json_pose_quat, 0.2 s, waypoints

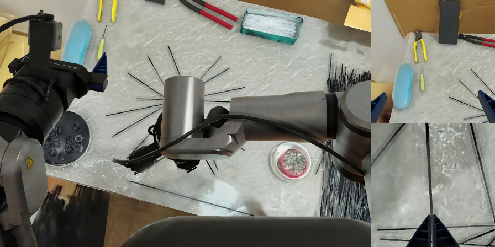R 307 17 63, 2 4 -100, 86 51 4, 2. L 445 210 263, 83 -14 -54, -18 -98 -1, 101. Camera 149 7 860, 26 -1 -96, 1 -100 1
{"right": {"position": [0.307, 0.017, 0.063], "rotation": [0.001, -0.492, -0.870, -0.024], "gripper": 0.002}, "left": {"position": [0.445, 0.210, 0.263], "rotation": [0.038, 0.875, -0.081, 0.476], "gripper": 0.101}}

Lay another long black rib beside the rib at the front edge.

{"right": {"position": [0.278, 0.018, 0.061], "rotation": [0.011, -0.623, -0.782, -0.027], "gripper": 0.000}}
